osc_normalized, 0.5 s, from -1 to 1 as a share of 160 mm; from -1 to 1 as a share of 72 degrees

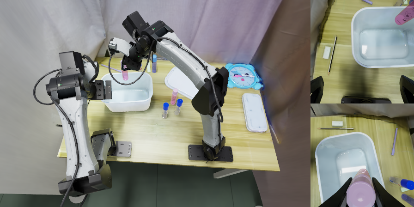R 287 164 257, 9 57 -81, 99 -11 4, 25. L 162 260 252, 49 4 -87, 8 -100 0, 98. Camera -187 26 833, 47 1 -88, 4 -100 2

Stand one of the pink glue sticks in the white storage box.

[0.019, 0.028, -0.704, -0.048, 0.030, 0.002, 0.69, 0.000, 0.000, 0.000, 0.000, 0.000, 0.000, -1.00]
